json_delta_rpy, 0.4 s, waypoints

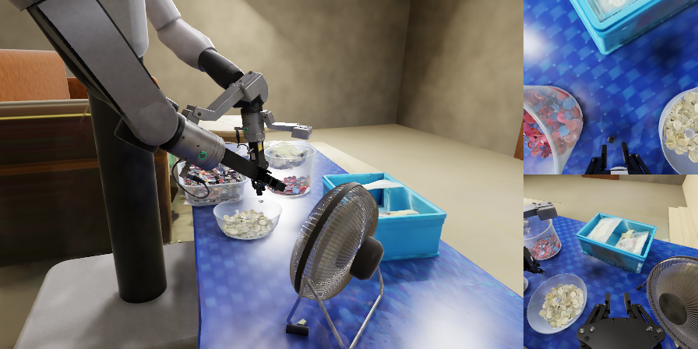R 259 -341 173, 79 24 -56, 28 -96 -2, 22. L 328 -39 42, 9 -5 -99, -62 -79 -2, 25. Camera 60 -903 396, 28 90 -33, 95 -30 0

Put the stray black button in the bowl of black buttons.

{"right": {"position": {"x": 0.0, "y": 0.1, "z": 0.0}, "grip": 0.30}, "left": {"position": {"x": 2.0, "y": 4.0, "z": -30.3}, "rotation": {"roll": 0.0, "pitch": 0.2, "yaw": 0.9}}}
